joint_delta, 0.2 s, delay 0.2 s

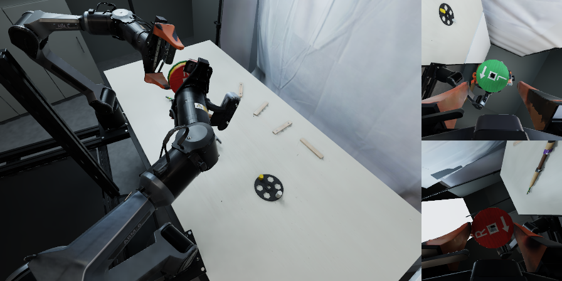R joints 21 53 -47 79 48 32, 187 -55 385, 39 91 -16, -42 3 -91, 82. L joints -18 64 -53 -87 54 -21, 178 9 395, 17 -98 -12, 39 -5 92, 98. Camera 14 -423 688, 33 51 -79, 84 -54 1

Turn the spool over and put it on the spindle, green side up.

R502499497512504502459 L493510497491494502501
